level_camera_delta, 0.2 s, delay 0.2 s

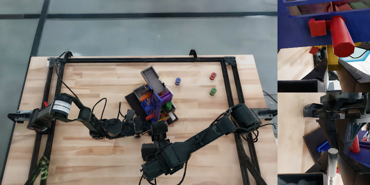R 57 912 235, -27 73 63, -11 -68 73, 11. L 56 941 289, 98 4 19, 6 -100 -8, 12. Camera 1041, -1 90 43, 100 1 0

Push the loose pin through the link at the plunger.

R479482521525483488489 L500500500500500500488
